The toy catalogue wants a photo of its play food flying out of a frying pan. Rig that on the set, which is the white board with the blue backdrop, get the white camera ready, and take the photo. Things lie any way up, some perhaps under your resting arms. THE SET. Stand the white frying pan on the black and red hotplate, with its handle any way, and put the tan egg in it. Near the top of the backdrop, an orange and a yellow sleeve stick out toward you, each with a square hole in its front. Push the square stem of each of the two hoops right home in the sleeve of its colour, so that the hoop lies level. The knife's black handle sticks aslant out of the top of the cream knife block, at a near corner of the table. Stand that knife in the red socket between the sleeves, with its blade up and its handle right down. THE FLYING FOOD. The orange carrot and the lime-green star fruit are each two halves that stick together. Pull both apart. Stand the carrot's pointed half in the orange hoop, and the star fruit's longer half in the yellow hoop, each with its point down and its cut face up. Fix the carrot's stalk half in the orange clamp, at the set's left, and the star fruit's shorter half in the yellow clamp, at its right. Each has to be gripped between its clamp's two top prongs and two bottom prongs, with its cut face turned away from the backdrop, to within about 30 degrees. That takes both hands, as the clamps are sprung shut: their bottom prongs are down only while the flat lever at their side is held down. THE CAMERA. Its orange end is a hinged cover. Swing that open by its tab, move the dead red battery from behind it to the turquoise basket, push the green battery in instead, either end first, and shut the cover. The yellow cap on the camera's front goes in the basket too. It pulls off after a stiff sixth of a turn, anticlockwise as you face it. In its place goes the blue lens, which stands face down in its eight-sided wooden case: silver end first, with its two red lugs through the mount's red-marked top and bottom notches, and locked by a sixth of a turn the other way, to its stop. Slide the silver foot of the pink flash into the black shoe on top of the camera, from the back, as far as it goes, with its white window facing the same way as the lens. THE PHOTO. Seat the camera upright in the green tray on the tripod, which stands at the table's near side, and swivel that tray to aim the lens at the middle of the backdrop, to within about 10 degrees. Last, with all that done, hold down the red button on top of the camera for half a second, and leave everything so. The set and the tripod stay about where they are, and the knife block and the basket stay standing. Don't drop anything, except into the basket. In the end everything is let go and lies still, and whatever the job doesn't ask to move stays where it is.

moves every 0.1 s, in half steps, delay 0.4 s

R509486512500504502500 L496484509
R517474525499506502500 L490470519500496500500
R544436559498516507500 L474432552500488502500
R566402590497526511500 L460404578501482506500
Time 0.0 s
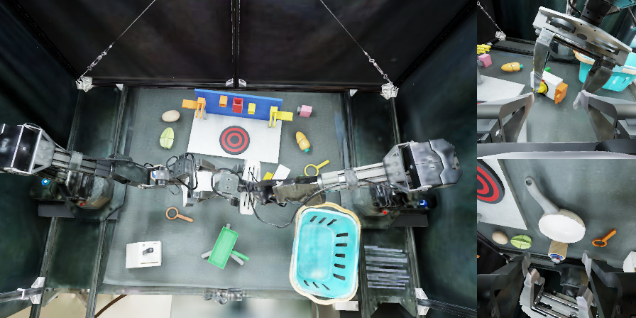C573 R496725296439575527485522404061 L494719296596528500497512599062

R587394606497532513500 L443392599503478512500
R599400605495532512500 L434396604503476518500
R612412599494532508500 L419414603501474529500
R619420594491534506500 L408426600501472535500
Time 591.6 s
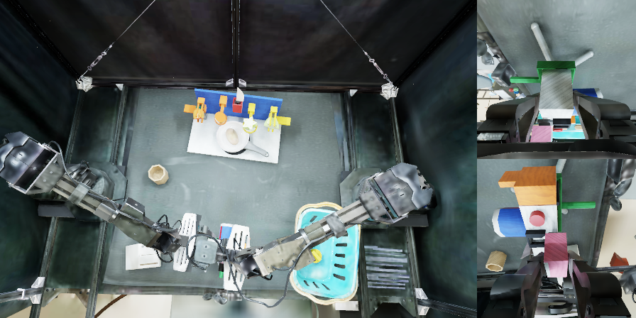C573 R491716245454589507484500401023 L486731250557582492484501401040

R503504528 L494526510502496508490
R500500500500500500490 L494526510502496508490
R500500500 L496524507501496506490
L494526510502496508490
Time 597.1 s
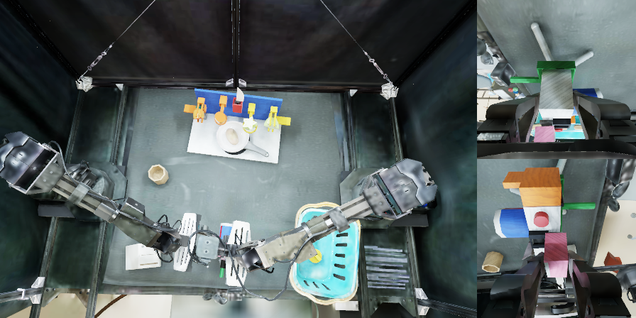C573 R491716246453588503487496401023 L486731251557582492485501401040

R500496494 L494526508502496508490
R500496494 L494526508502498508490
R500496494 L494526508502498508490
R500496494 L494526508502496508490
R500498494 L494526508502496508490
R500498494 L496526507501496506490
R500500500500500500490 L494526508501496506490
L494526508502496508490
L496524507502496508490
L494526508502496508490
L494526508502496508490
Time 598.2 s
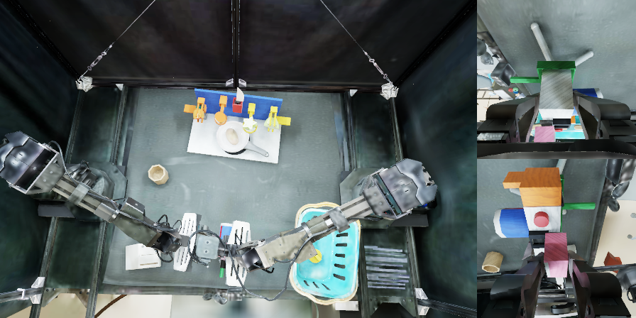C573 R491716246453588503487496401023 L486731251557582492485501401040

L494526508502496508490
L496522509501496506490
L494526508502496508490
L494526508502496508490
L494526510502496508490
L494526508502496508490
L494526508502496508490
L494526508502496508490
L494526510502496508490
R500500502 L494526508502496508490
R500498506 L494526508502496508490
R500496508 L494526510502496508490
R501496512 L494526508502496508490
R502496514 L494526508502496508490
R502494516 L494526508502496508490
R502494516 L494526508502496508490
R501492520 L494526508502496508490
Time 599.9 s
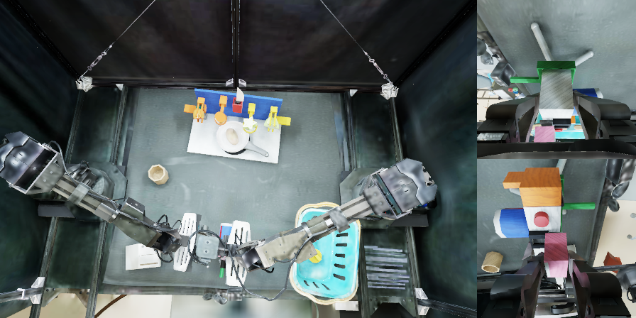C573 R491716246453588502487496401023 L486731251557582492485501401040

R502492522 L494526508502496508490
R502490522 L494524508501498506490
R500500500500500500490 L494526508502498508490
R500500500 L496524507502496508490
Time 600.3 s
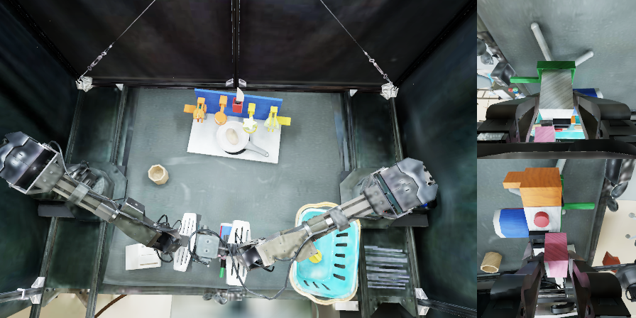C573 R491716246453588501488495401023 L486731251557582492485501401040

L494526508502496508490
L494524508501496506490
L494526508502496508490
L494526508502496508490
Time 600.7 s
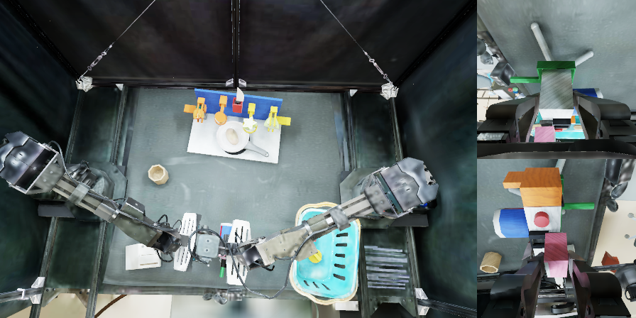C573 R491716246453588501488495401023 L486731251557582492485501401040

L493526506502496508490
L493526506502496508490
L493524506501496506490
R500502502504500499514 L493524506501496506490
R501500504508500498505 L496524507502498508490
R500502502506500499500 L494526508502498508490
R496494499 L494526508502496508490
R494490493 L494526508501496506490
R492488494 L493526506501496506490
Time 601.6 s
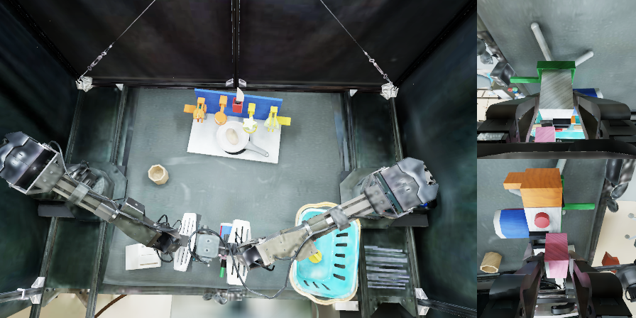C573 R492717247455589503488497401031 L486731251557582492485501401040

R495490495 L493526506502496508490
R494490491 L496524507502498508490
R495490495 L493526506502498508490
R494490491 L494524508501496506490
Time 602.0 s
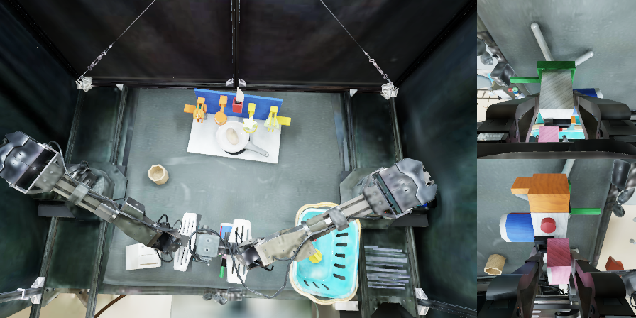C573 R492718248455589504488498401028 L486731251557582492485501401040

R494490493 L494524508501496506490
R494490491 L494526508502496508490
R494490493 L494524508501498506490
R494490493 L494526508502496508490
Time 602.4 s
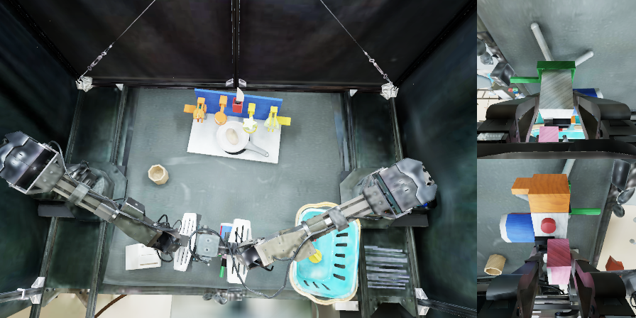C573 R492718248455589504488498401028 L486731251557582492485501401040

R494490491 L494526508502496508490
R494490493 L494526508502496508490
R494490493 L494524508501496506490
R494490491 L494526508502498508490
R494490493 L494526508502498508490
R494490491 L494526508502496508490
R494490493 L494526508500496508490
R494490491 L494526508501496506490
R494490493 L494526508501496506490
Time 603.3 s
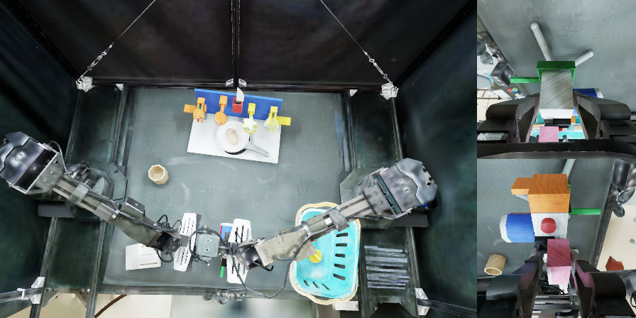C573 R492718248455589504488498401028 L486731251557582492485501401040

R494490493 L493526506501496506490
R492488494 L494526508502496508490
R494490491 L495524505500498508490
R494490493 L494526508502498508490
R494490493 L494526508501496506490
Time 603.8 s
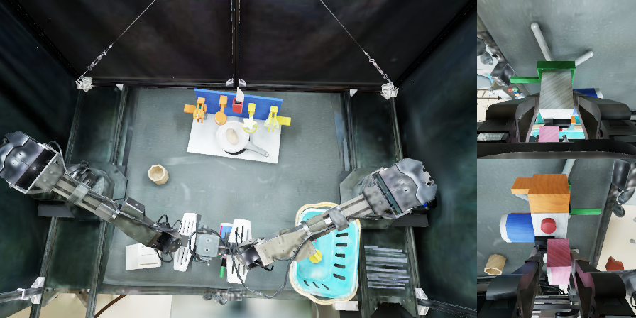C573 R492718248455589504488498401028 L486731251557582492485501401040

R494490491 L493524506501496506490
R494490493 L494526508502496508490
R494490493 L495524505500496506490
R494490493501500504472 L493526506502496508490
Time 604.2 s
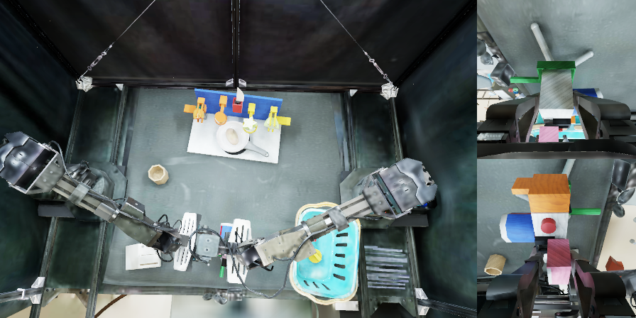C573 R492718248456589504488498401028 L486731251557582492485501401040

R494490491501498504472 L496524507501496506490
R494488493499498504477 L494526508502496508490
R494488491499498504477 L493526506502496508490
R494490491499498504477 L496524507501496506490
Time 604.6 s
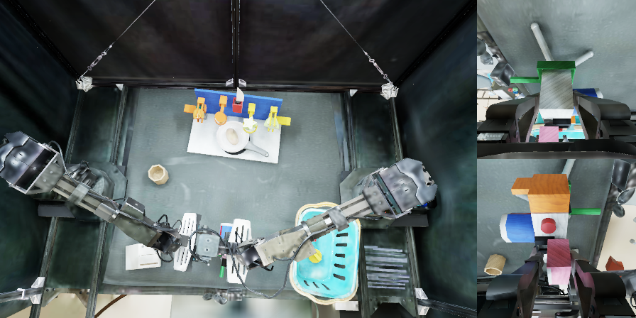C573 R492718248455589504487499401023 L486731251557582492485501401040

R494490491 L496524507501496506490
R494486491 L494526508502496508490
R494490491 L494526510502496508490
R494490491 L496526507501498506490
R494490493 L494526508502496508490
R494490491 L494526508502496508490
R494488491 L494526508502496508490
R494490491 L493526506501498506490
R494490491 L494524508501498506490
R494488491 L496524507501498506490
R494490491 L496524507501496506490
R494490491 L494526508502496508490
R494490491 L494526508502498508490
R494488491 L494526508502496508490
R494488491 L494526508502496508490
R494490491 L495522505501496506490
R496492493 L494524508501496506490
R497492497 L494524508501496506490
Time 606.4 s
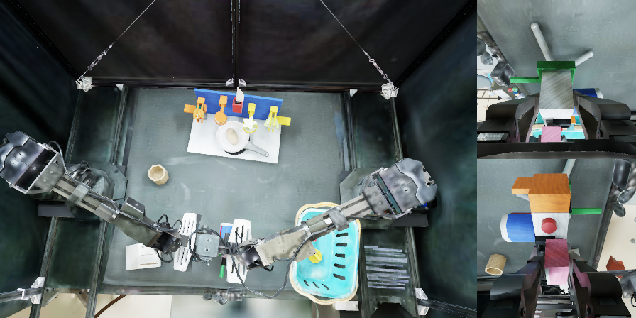C573 R492718248455589505487499401023 L486731251557582492485501401040

R498494499 L496524507502498508490
R497494497 L495524505502498508490
R496492499 L496526507500496506490
R498494499 L495524505501496506490
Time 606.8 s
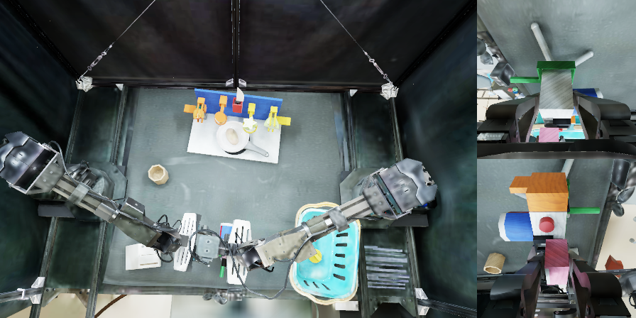C573 R492717247455589504488499401023 L486731251557582492485501401040

R498492499 L493524506501496506490
R498492499 L494526508502496508490
R498492499 L493526506502498508490
R498494499 L496526507501496506490
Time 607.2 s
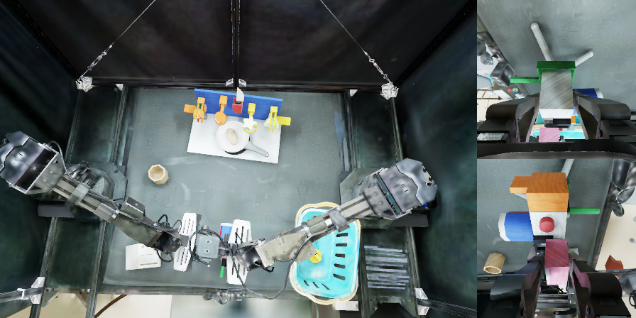C573 R492717247455589504488499401023 L486731251557582492485501401040

R498494500 L496526507500496506490
R497494505 L494526508502496508490
R499494511 L494526508502498508490
R499494513 L493526506502498508490
R500494516 L494526508500496508490
R501492520 L496524507501496506490
R502494524 L495524505501496506490
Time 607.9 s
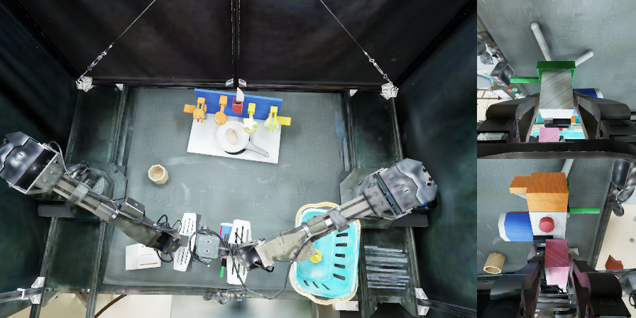C573 R492717247455589504488499401023 L486731251557582492485501401040

R501492529 L495524505501496506490
R502494532 L496526507501496506490
R502492532 L493526506502498508490
R503492534 L494526508502498508490
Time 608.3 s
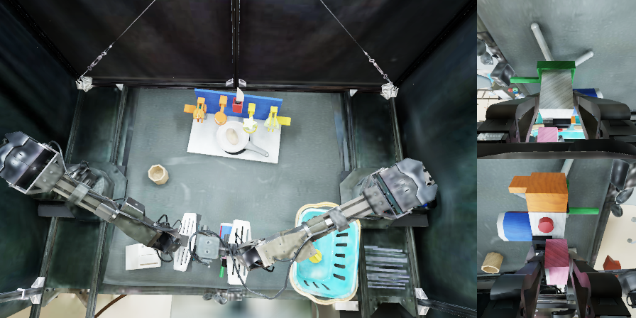C573 R492718247454589503490498401023 L486731251557582492485501401040

R501492535 L496526507502496508490
R502492531 L496526507500496506490
R501492527 L495524505500496506490
R500494525 L496524507501498506490
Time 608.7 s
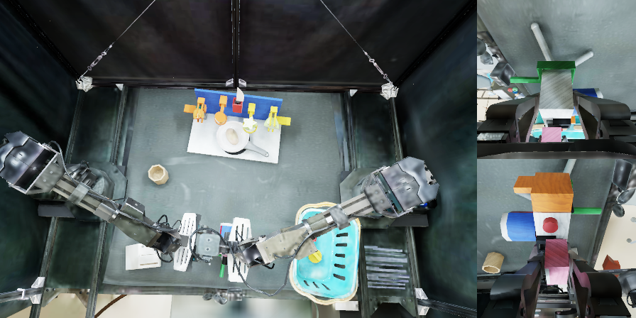C573 R492718249454589503490498401023 L486731251557582492485501401040

R500492525 L496524507501498506490
R500492523 L496524507501496506490
R500492523 L494526508502496508490
R500494523 L496524507501498506490
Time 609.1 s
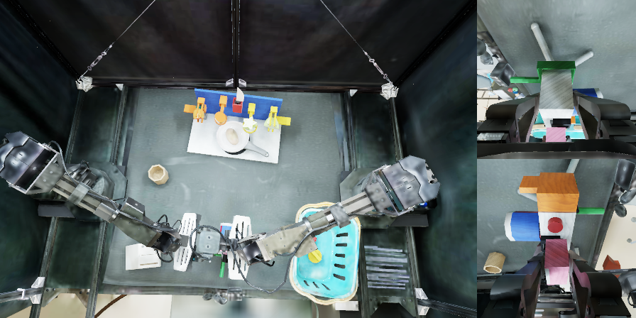C573 R492718249454589503490498401023 L486731251557582492485501401040

R500492523 L496524507501498506490
R500492525 L494526508502496508490
R501494520 L496524507501496506490
R499494513 L496524507501496506490
R499494513 L496526507501498506490
R500494515 L496526507501498506490
R500496515 L494526508502498508490
R499494513 L494526508502498508490
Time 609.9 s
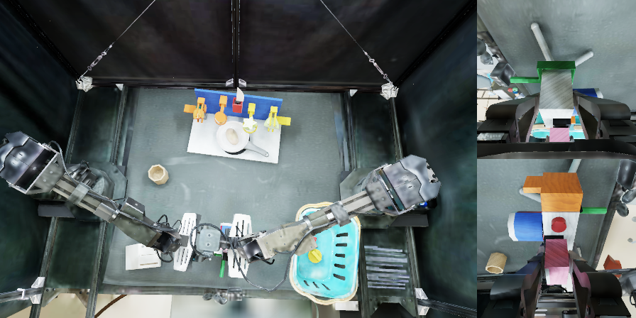C573 R493717251454589503490498401023 L486731251557582492485501401040

R500496515 L496524507501496506490
R500496515 L495524505501496506490
R500496515 L495524505501498506490
R499494513 L496526507501498506490
R499494513 L496524507501498506490
R499494513 L496526507501498506490
R499494513 L496526507502498508490
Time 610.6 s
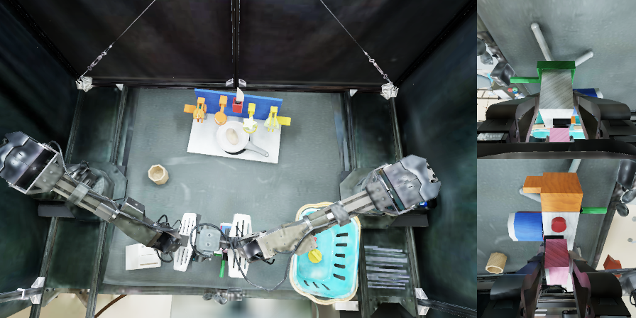C573 R493717251454589503490498401023 L486731251557582492485501401040

R499494513 L494526508502498508490
R500494516 L496524507501496506490
R501498518 L496524507501496506490
R501498518 L496524507501498506490
R501498520 L495524505501498506490
R501498520 L495524505501498506490
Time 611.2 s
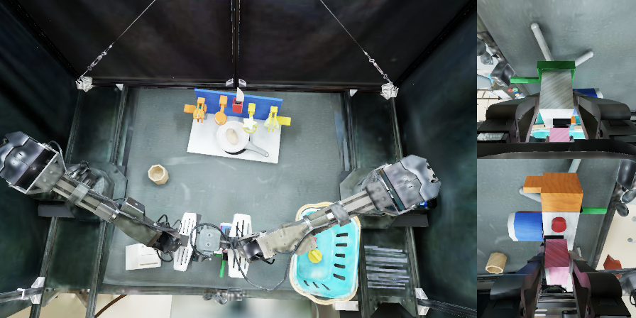C573 R493717251454589503490498401023 L486731251557582492485501401040

R499498521 L495524505501498506490
R499500521 L495524505501498506490
R499498521 L495524505501498506490
R499496521 L495524505501498506490
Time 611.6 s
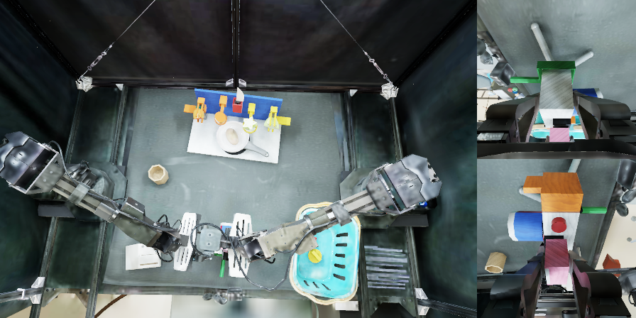C573 R493717251454589502490497401023 L486731251557582492485501401040

R500500523 L494526508501498506490
R501500520 L494526508501498506490
R499496521 L495524505501498506490
R499496521 L494526508502498508490
R499496521 L494526508502498508490
R499496521 L496526507501498506490
R499496521 L495524505501496506490
R499498521 L495524505501496506490
R499496521 L493526506502498508490
R499498521 L495524505501498506490
R499496519 L493526506501498506490
